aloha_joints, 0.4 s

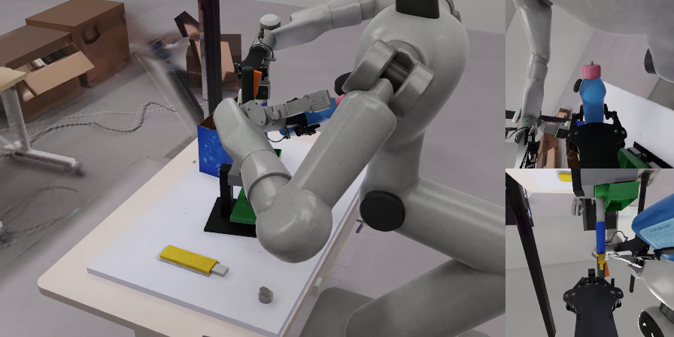R joints 68 53 -85 -84 -111 10 -65, 401 -44 359, -15 97 -17, -99 -15 0, 0. L joints -28 43 51 -112 -5 -30 -55, 226 -51 294, -29 -90 -32, -52 43 -74, 47. Camera -165 1132 935, 35 -76 -54, -91 -42 0
[-0.480, 0.746, 0.896, -1.954, -0.087, -0.532, -0.967, 0.66, 1.192, 0.926, -1.487, -1.468, -1.930, 0.169, -1.126, 0.00]

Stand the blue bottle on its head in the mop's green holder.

[-0.260, 0.701, 0.682, -1.953, 0.486, -0.955, -0.617, 0.04, 1.192, 0.926, -1.487, -1.468, -1.930, 0.169, -1.126, 0.00]
